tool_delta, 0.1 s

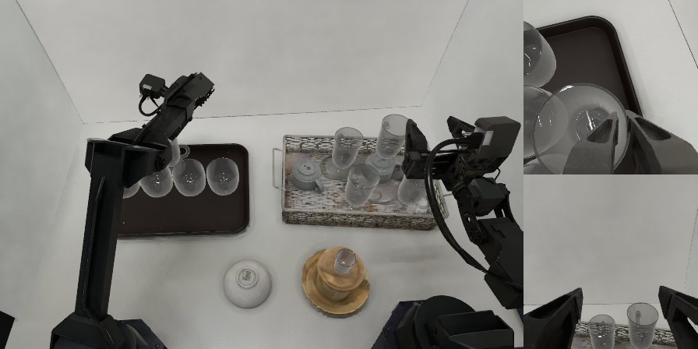R 291 443 419, -11 3 99, 99 3 11, 67. L -254 697 647, -58 80 12, 25 3 97, 5. Camera 832, 0 81 58, 100 0 0

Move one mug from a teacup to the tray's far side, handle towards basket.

R500500500 L504510500499500499495
